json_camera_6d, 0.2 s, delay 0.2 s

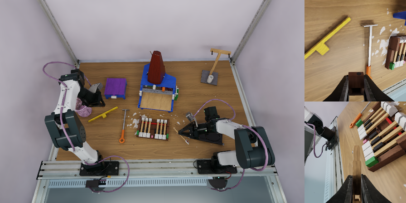R 152 164 916, -95 21 25, 20 -24 95, 9. L -273 18 933, 41 40 82, 91 -14 -39, 16. Camera 968, -1 -50 -87
{"right": {"position": [0.152, 0.164, 0.916], "rotation": [-0.255, -0.949, -0.184, 0.197, -0.237, 0.951], "gripper": 0.009}, "left": {"position": [-0.273, 0.018, 0.933], "rotation": [0.047, -0.905, 0.423, 0.911, -0.136, -0.391], "gripper": 0.016}}

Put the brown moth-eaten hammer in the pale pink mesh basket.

{"right": {"position": [0.152, 0.164, 0.916], "rotation": [-0.255, -0.949, -0.183, 0.197, -0.236, 0.951], "gripper": 0.000}, "left": {"position": [-0.336, 0.006, 0.934], "rotation": [-0.147, -0.889, 0.434, 0.966, -0.223, -0.128], "gripper": 0.000}}
